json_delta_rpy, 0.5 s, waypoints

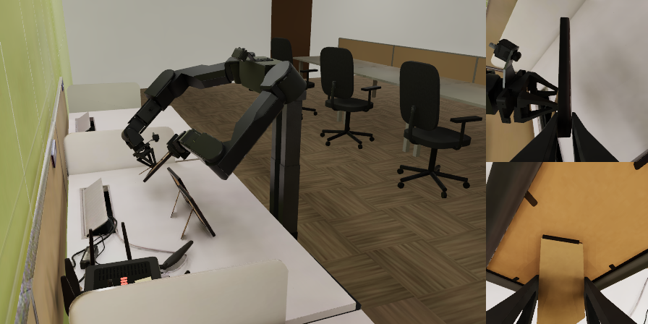R 537 -254 149, -50 35 -79, -13 88 47, 45. L 459 -179 219, 22 -81 -55, -64 30 -70, 14. Base. Camera 840 1625 839, -34 -87 -34, -93 37 0

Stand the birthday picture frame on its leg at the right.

{"right": {"position": {"x": -1.9, "y": -3.2, "z": 12.6}, "rotation": {"roll": 1.2, "pitch": -12.7, "yaw": -6.1}, "grip": 0.28}, "left": {"position": {"x": 6.3, "y": -3.3, "z": 9.8}, "rotation": {"roll": 0.4, "pitch": 13.9, "yaw": 5.8}, "grip": 0.00}}
